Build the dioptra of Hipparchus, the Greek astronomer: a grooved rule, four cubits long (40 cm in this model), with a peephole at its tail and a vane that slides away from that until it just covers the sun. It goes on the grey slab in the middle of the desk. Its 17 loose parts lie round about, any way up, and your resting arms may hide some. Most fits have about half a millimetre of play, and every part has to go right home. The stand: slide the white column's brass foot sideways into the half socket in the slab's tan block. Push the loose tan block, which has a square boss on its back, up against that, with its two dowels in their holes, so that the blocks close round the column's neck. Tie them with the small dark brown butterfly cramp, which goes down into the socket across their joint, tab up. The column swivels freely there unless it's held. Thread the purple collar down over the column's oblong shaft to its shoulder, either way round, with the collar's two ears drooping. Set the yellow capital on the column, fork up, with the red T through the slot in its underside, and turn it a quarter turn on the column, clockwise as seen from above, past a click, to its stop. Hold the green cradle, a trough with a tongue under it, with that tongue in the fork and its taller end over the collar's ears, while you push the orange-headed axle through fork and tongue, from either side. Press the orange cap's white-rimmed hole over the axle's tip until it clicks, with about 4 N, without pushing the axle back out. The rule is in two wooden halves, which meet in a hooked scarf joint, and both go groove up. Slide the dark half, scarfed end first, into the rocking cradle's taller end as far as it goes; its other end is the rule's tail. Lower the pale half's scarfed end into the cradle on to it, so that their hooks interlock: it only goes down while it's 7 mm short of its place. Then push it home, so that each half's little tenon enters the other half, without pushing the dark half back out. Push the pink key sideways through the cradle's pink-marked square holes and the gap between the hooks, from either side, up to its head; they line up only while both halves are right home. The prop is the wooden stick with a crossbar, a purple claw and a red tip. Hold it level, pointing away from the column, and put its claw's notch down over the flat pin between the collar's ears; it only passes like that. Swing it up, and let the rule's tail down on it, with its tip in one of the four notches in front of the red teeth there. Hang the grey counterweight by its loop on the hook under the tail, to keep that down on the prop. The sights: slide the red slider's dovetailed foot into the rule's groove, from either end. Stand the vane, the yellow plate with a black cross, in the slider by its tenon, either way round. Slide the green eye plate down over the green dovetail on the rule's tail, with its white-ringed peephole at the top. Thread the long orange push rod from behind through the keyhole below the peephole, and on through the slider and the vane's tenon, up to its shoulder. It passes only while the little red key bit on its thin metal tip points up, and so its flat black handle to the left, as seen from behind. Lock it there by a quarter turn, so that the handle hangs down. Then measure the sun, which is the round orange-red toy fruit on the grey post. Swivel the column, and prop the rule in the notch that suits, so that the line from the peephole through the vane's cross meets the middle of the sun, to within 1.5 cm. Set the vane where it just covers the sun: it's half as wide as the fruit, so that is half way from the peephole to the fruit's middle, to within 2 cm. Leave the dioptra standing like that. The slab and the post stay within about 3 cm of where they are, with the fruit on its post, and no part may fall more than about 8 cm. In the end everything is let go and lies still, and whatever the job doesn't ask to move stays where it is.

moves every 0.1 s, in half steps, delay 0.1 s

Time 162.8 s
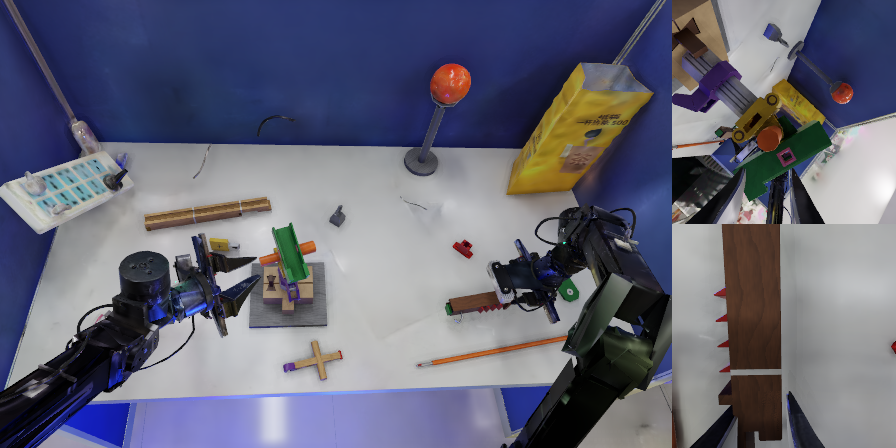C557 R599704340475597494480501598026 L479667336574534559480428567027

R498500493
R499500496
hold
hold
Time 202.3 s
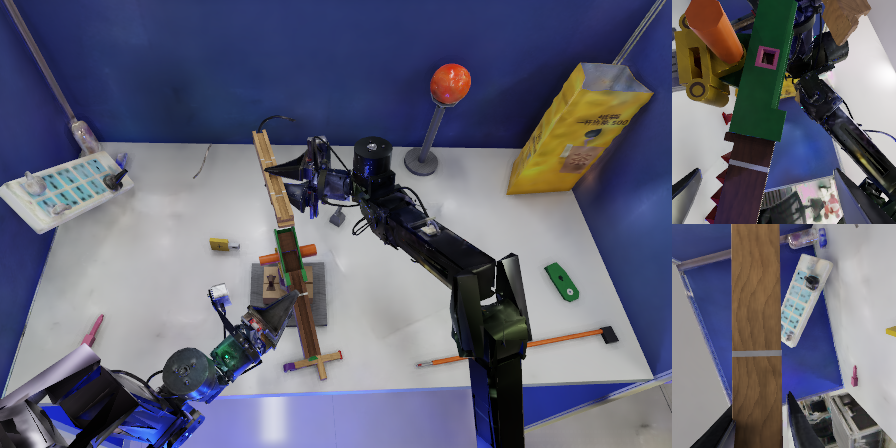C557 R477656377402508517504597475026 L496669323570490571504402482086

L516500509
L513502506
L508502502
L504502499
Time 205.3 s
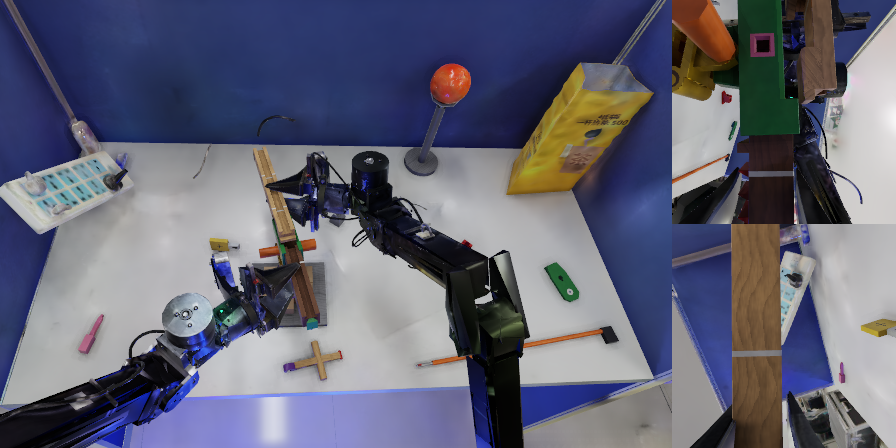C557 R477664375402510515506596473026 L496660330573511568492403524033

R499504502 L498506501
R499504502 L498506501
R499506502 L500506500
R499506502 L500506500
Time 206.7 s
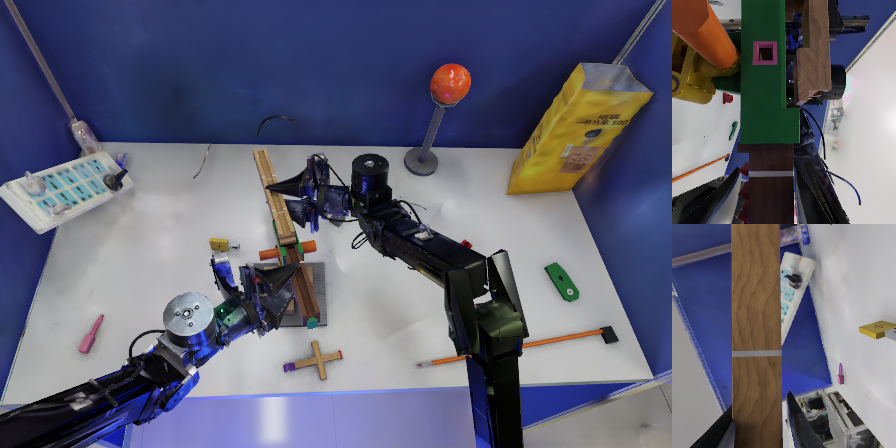C557 R477665375402510516505596474026 L496661330572512568492404525033

R505494504
R503494503
R503494503
R502496501
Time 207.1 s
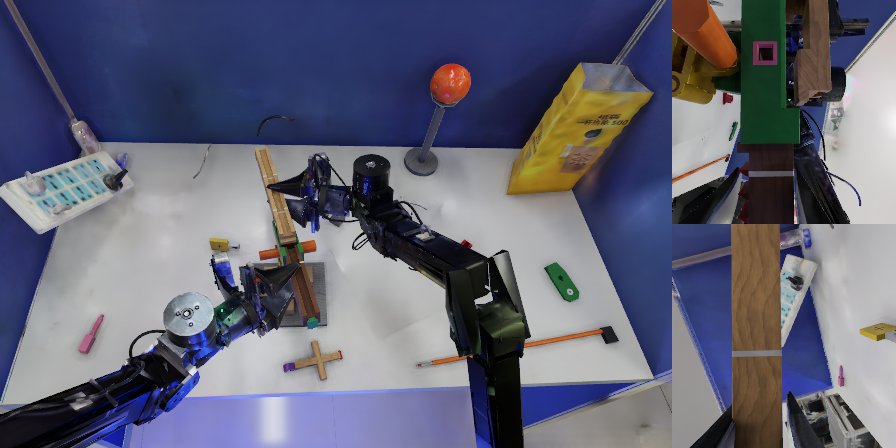C557 R478665375402509517505597475026 L496661330572512568492404525033

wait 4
R502500501
hold
R502506499
R501512496
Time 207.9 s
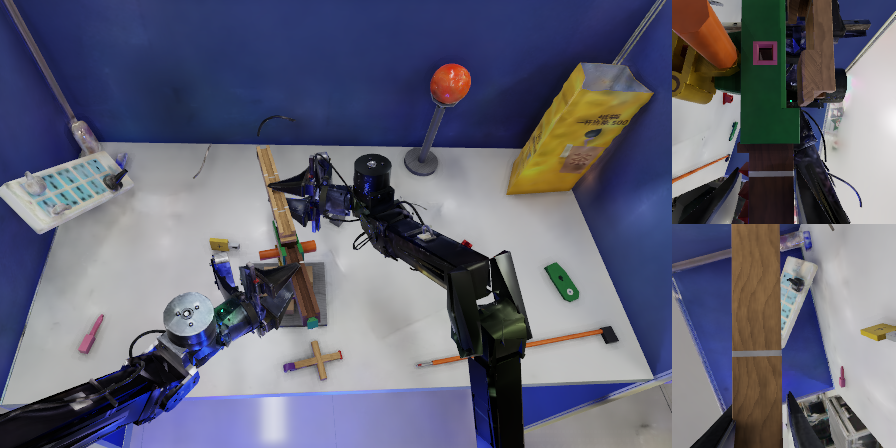C557 R478665375402510517505596474026 L496661330572512568492404525033

R501516496
R501514498
R501516498
R501518496
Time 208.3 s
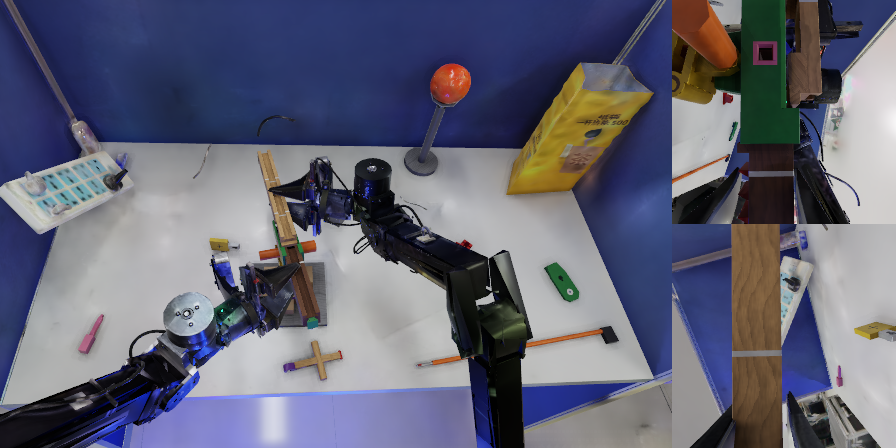C557 R479667374402510518505596474026 L496661330572512568492404525033

R499518498
R499520498
R497524495
R499524496
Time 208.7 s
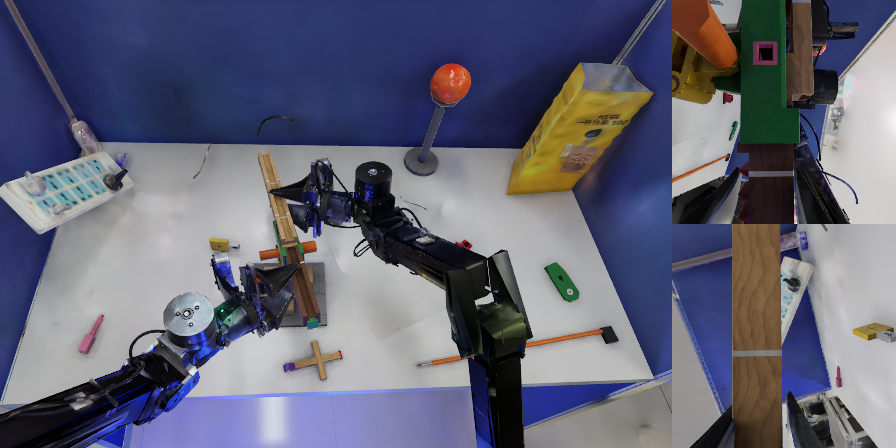C557 R479668374402509518504597474026 L496661330573512568492404525033

R499520498
R496510499
R498508499
R498508499
R498508499
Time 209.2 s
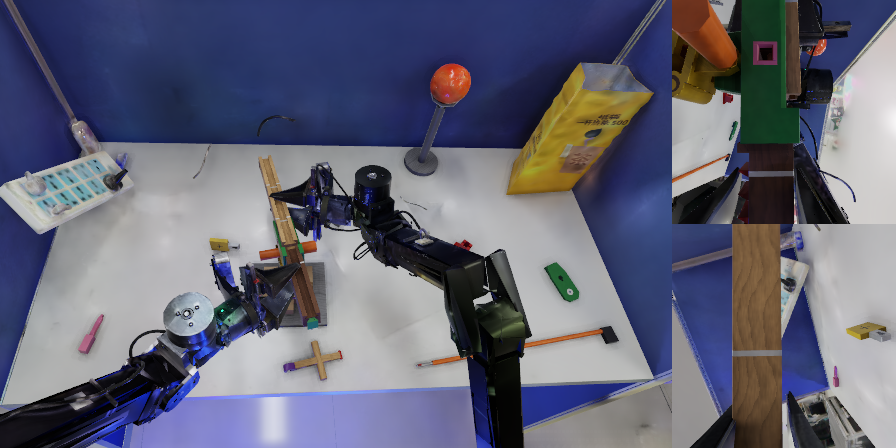C557 R479670373402510518505596474026 L496661330573512568492404525033

R498506499
R498504499
hold
hold
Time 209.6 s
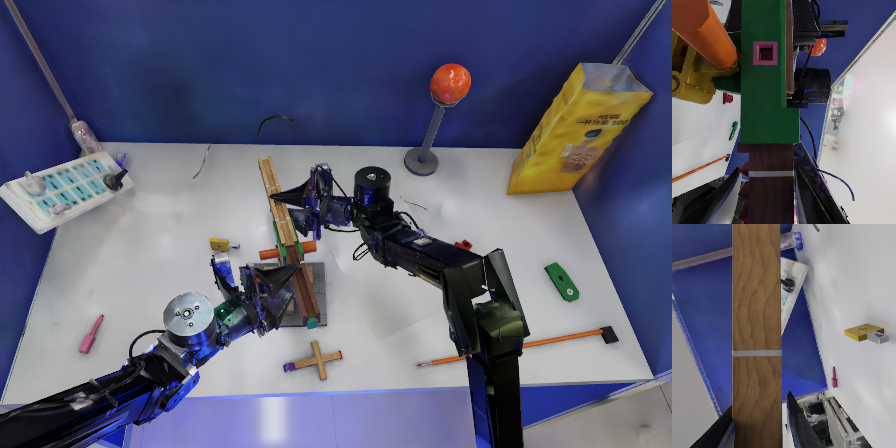C557 R479671373402509518505597474026 L496661330573512568492404525033

R500498494
R501496490 L502500501
R501496484500498500490
R497496480498494501490
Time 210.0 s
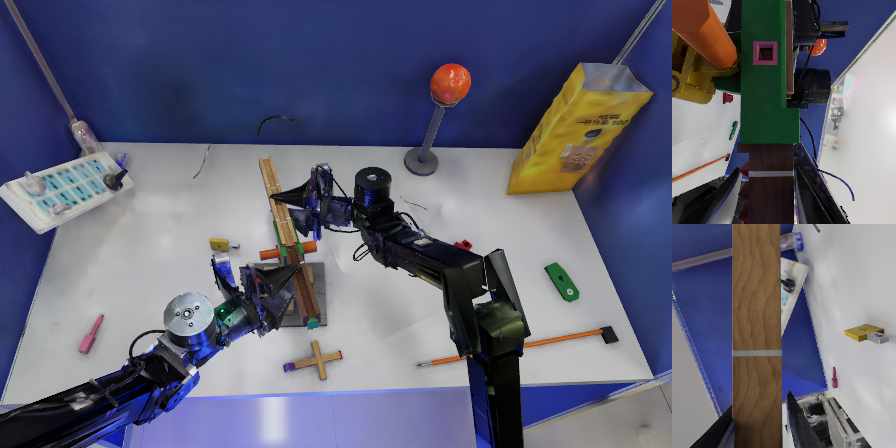C557 R479670373402509518505597475026 L496661330573512567493404525033

R494494477498492501490 L494502507500496500490
R493494475498490501490 L490504512499494502490
R490494476498492501490 L490504512499494502490
R486494475498492501490 L490504512499494502490
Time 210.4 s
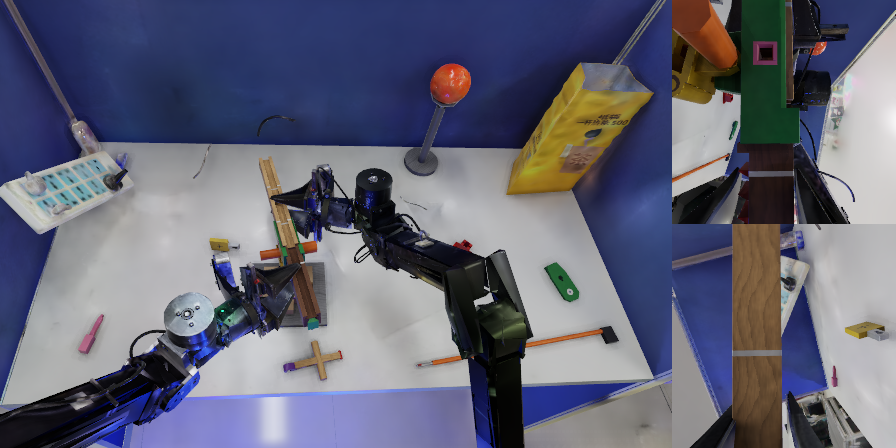C557 R479670372402509518504597475026 L496661330573512567493404525033

R492496477498490501490 L491504510499494502490
R496496478498490501490 L491502510500494500490
R492496477498490501490 L491504510499494502490
R486496475496490501490 L491502510499494502490
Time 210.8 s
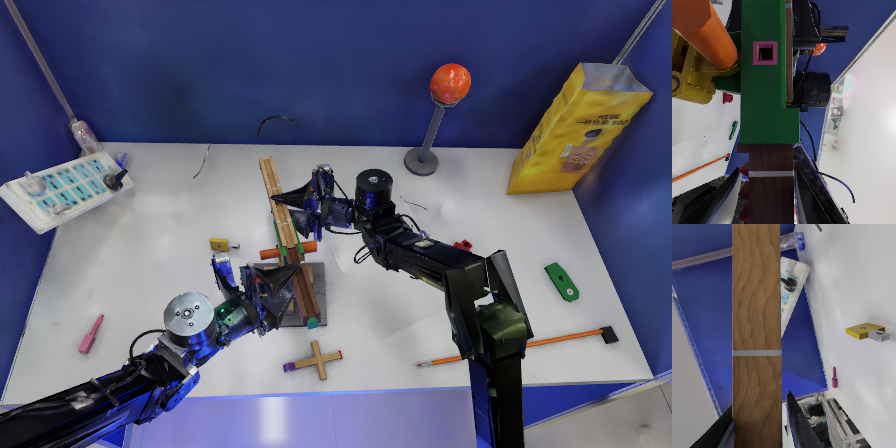C557 R479670372402509519504597476026 L496661330573512568492404525033

R490496476496490501490 L491504508499494502490
R496496478496490501490 L491504508500494500490
R492496477496490501490 L491502508500494500490
R490496476496488501490 L491502508500494500490
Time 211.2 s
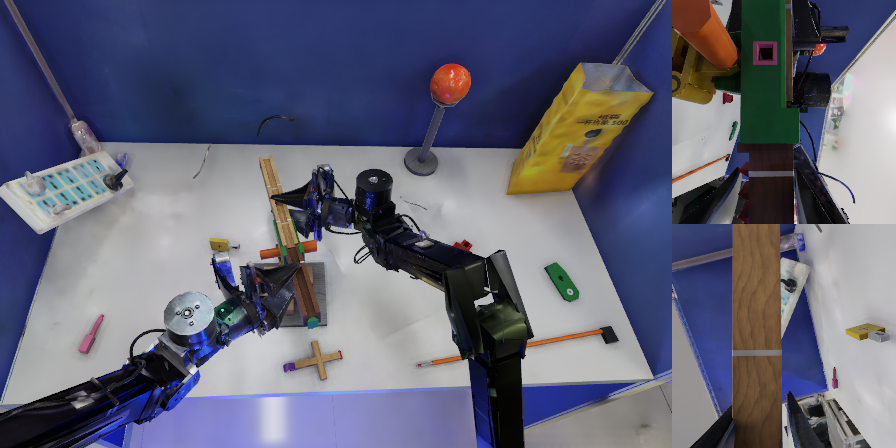C557 R479670373402509519504597476026 L496661330573512568493403525033

R490496476496488501490 L491502508500494500490
R491496474496488501490 L492502506
R491496474496490501490 L492502506
R493498475496490501490 L492502506
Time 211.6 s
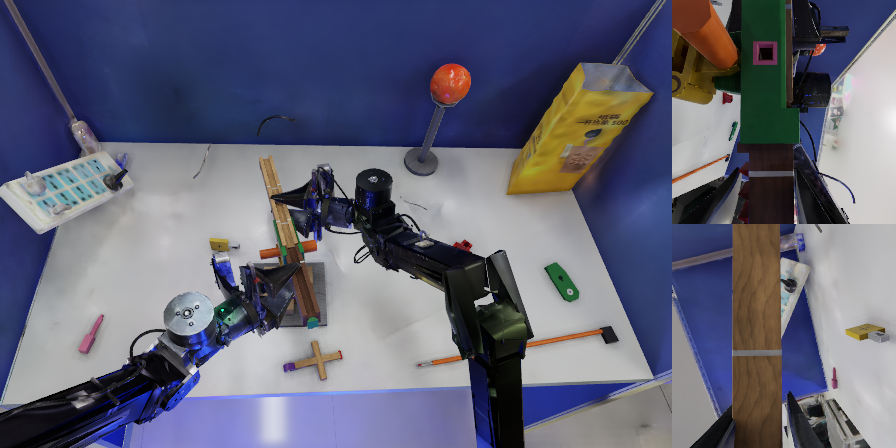C557 R479670372402509519504597476026 L496661330573512568492403525033

R492498477496490501490 L494502507
R492498477495488503490 L494502507
R492498477495488503490 L494502507
R492498479496488501490 L494502507
R492498479498490501490 L494502507
R494498479498490501490 L494502507
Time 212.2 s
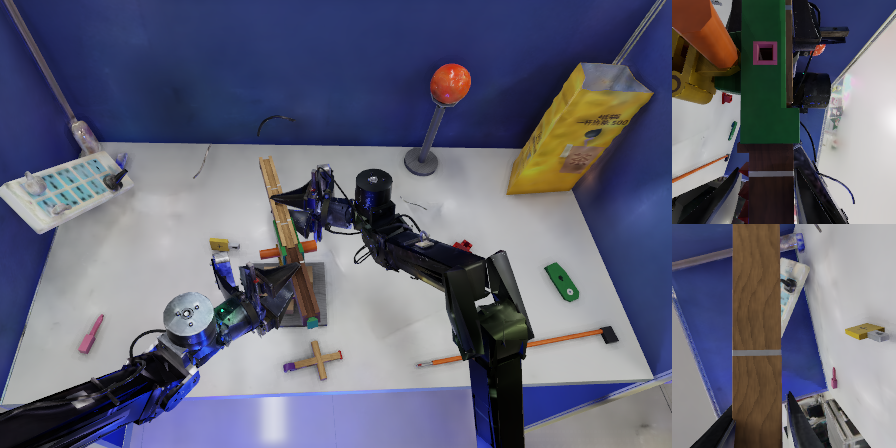C557 R479670372402510519505597476026 L496661330573511568492404525033

R494498479497490503490 L494502507
R494498479497490503490 L494502507
R493498481498490501490 L494502507
R493498481498490501490 L494502507
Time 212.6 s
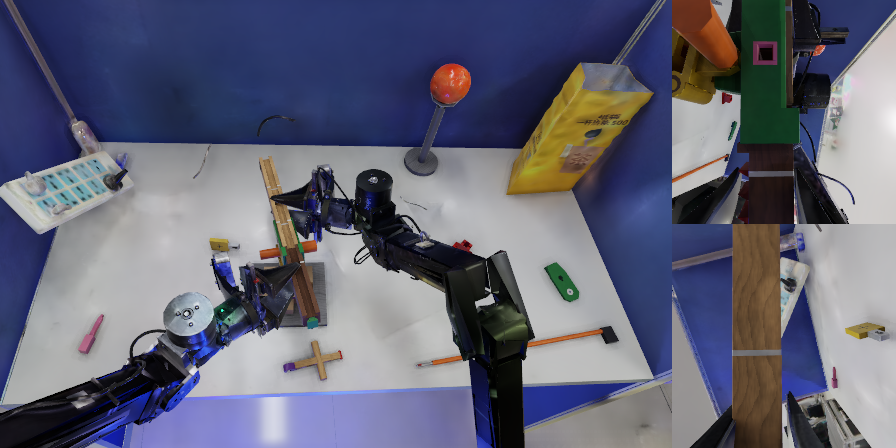C557 R479670372402509519504597476026 L496661330573511568492404525033

R493498481498490501490 L494502507
R493498481498490501490 L494502507
R491498481498490501490 L494502507
R493498481498490501490 L494502507
R493498481498490501490 L494502507
R494498486498492501490 L497500503500498500490
R497498489498494501490 L502500501500500500490
R498498493500498500490
R501498498
L502500501500500500514
L502500501500500500514
R501500504 L511496491501508498511
